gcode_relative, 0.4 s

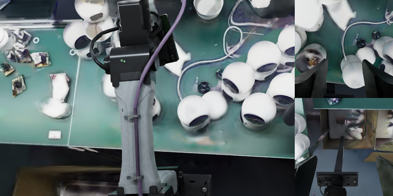R 279 -391 311, 49 -1 -87, -2 -100 0, 87. L 305 354 249, 54 0 -84, 16 -98 11, 51. Camera -2 215 1060, 23 19 -95, 4 -98 -18

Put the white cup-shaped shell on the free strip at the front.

T2 G91 G1 X20.8 Y-20.4 Z-29.0 A-4.0 B-4.1 C7.9 S50.4
